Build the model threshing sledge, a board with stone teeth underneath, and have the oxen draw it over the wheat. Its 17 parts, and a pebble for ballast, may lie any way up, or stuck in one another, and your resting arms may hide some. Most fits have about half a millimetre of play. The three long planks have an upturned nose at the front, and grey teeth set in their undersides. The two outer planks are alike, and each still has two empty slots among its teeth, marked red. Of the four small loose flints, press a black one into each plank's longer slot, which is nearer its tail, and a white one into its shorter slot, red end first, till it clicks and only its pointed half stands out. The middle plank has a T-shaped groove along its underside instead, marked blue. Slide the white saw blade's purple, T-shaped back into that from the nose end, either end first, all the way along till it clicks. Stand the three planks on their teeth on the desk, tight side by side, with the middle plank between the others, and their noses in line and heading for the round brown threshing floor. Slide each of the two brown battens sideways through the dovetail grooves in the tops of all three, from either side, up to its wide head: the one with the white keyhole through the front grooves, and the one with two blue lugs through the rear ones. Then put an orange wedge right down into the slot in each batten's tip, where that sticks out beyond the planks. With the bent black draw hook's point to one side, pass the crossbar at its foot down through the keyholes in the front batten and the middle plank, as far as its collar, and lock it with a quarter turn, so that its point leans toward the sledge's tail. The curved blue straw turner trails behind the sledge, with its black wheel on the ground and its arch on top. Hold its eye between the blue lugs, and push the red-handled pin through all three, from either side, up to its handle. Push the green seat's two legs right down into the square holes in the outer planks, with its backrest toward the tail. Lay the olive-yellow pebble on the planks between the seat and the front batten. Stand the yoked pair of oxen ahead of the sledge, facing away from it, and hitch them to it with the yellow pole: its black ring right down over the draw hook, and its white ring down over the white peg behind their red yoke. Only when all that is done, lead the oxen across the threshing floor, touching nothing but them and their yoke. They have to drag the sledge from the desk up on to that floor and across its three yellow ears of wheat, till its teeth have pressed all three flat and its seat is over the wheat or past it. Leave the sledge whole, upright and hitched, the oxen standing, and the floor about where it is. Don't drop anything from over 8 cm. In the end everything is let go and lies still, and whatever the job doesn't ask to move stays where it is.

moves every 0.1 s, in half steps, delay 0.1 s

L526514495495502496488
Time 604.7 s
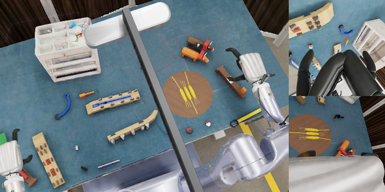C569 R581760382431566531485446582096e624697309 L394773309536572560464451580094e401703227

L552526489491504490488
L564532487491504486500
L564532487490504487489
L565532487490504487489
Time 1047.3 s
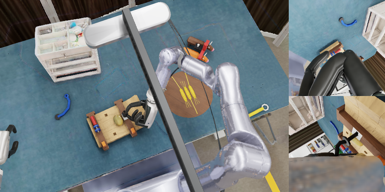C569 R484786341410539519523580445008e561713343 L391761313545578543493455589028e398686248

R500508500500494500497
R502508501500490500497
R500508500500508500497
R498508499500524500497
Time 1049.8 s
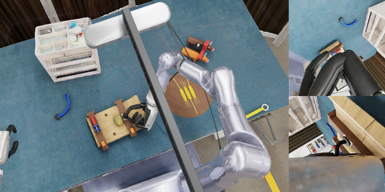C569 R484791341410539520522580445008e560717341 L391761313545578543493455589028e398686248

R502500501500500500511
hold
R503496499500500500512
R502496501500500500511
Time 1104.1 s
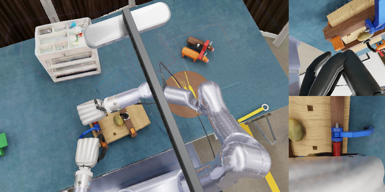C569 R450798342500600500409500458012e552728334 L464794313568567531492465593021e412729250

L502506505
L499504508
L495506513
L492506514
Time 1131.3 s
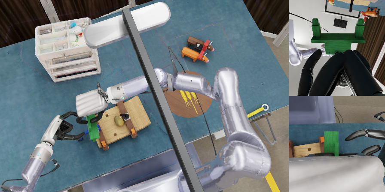C569 R452766328492584447405477478007e563718341 L444768325596505526474518595061e398686252

L481500494
L483500495
L483500495
L483500495
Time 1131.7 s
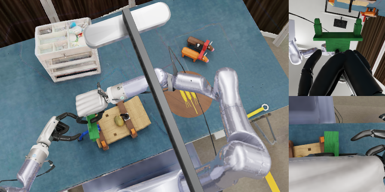C569 R452766328492584447405477478007e563718341 L441768324596505526474518595061e398686251

L486500497
L492502499
L496502500
hold
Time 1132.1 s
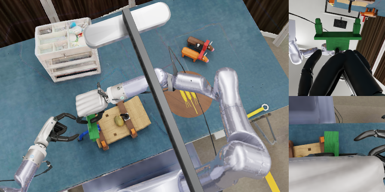C569 R453767328493585448405478477007e563717341 L439768324596507526473517595061e398685250

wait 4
R518522509509494495497 L483496495504500510500
R535544520519488490497 L464494492508500523500
R533538515514490491497 L468494494508498518500
R532538513514488491497 L470492494508498518500
R536544519519486490497 L468492494507500520500
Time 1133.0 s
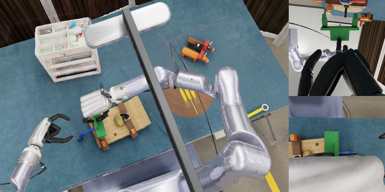C569 R459775332502591458406487467007e563717341 L432767322594520526472507596061e398683248

R531538514514490491497 L469492496507500516500
R522532509509492493497 L472494495507500516500
R519532507509492495497 L473494493508500518500
R514528503506494496497 L476494495507500516500
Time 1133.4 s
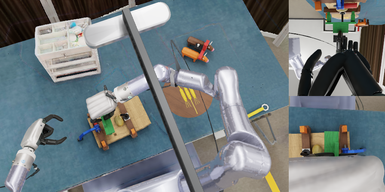C569 R463781335508593465408494462007e563717341 L427766321592529527472500596061e398682246

R511522500503496497497 L482494497504500512500
R506514500 L489496500501500507500
R503512497 L496496500
R503514497
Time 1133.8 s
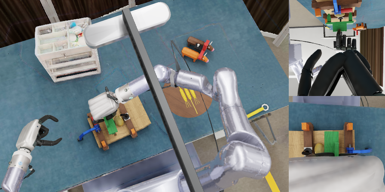C569 R464784335509594467408495461007e562718341 L425766320590534528472497596061e398681245

R503516497
R501516496
R500516496
R501512496
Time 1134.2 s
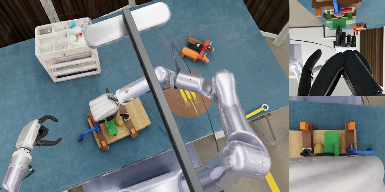C569 R465788335510594467408496461007e562720340 L425766320590534528472497596061e398680245

R501506498
hold
hold
R500498496
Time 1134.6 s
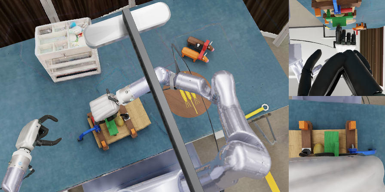C569 R465788335510594467408496461007e561721339 L425766320590534528472497596061e398680245

hold
hold
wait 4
R500506500503498497497
R499512502505496493497
